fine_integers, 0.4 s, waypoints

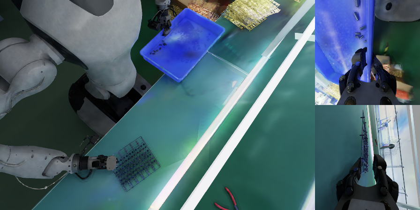R 270 -292 55, 70 69 -18, 34 -10 93, 31. L -34 425 56, 29 -19 -94, -96 -3 -29, 6. Camera 456 -219 868, -25 29 -92, 76 65 0
27011,-29200,5488,11587,18812,17878,3053,-3373,42450,5588,-21424,21366,-5349,595

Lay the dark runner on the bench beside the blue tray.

26089,-29058,5005,12744,19153,17828,3790,3110,41307,5580,-21319,21346,-5482,0
